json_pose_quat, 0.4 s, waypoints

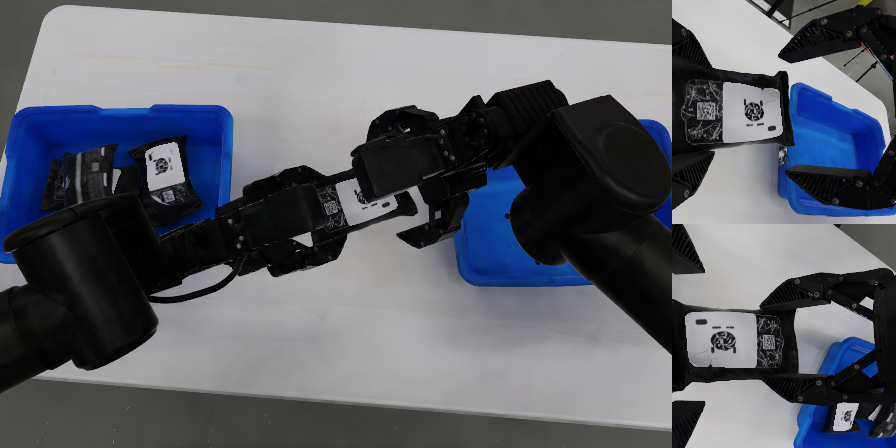R 450 -8 177, 8 42 -90, 87 41 27, 103. L 431 56 156, 51 -55 -66, -86 -40 -32, 69. Camera 142 24 883, 35 3 -94, 8 -100 0
{"right": {"position": [0.450, -0.008, 0.177], "rotation": [0.076, -0.503, -0.837, -0.205], "gripper": 0.103}, "left": {"position": [0.431, 0.056, 0.156], "rotation": [0.078, 0.733, -0.543, 0.403], "gripper": 0.069}}

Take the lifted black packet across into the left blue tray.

{"right": {"position": [0.437, -0.077, 0.227], "rotation": [0.072, -0.499, -0.838, -0.207]}, "left": {"position": [0.455, 0.151, 0.143], "rotation": [0.116, 0.736, -0.551, 0.376], "gripper": 0.050}}
